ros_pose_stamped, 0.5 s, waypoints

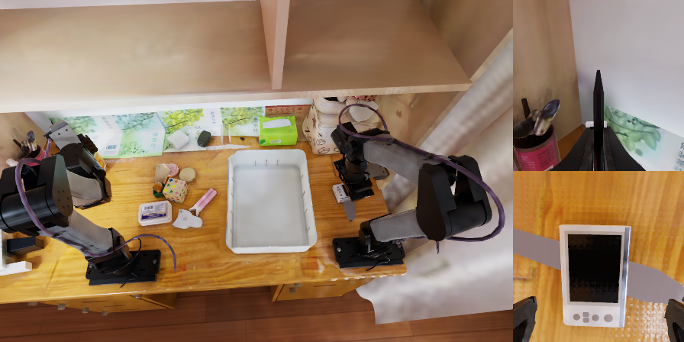R 188 -336 66, 3 -20 -98, -98 -18 1, 86. L 342 519 197, 77 64 3, 64 -76 -3, 6. Camera -202 -12 858, 50 -3 -86, -6 -100 0
right_pose: {position: {x: 0.1883, y: -0.3356, z: 0.0656}, orientation: {x: 0.765, y: -0.635, z: 0.077, w: 0.068}}
right_gripper: {position: 0.0856}
left_pose: {position: {x: 0.3420, y: 0.5194, z: 0.1967}, orientation: {x: -0.659, y: -0.228, z: -0.669, w: 0.256}}
left_gripper: {position: 0.0059}

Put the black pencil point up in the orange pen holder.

right_pose: {position: {x: 0.1873, y: -0.3359, z: 0.0657}, orientation: {x: 0.766, y: -0.635, z: 0.076, w: 0.069}}
right_gripper: {position: 0.0848}
left_pose: {position: {x: 0.3434, y: 0.5214, z: 0.1700}, orientation: {x: -0.669, y: -0.241, z: -0.660, w: 0.242}}
left_gripper: {position: 0.0012}
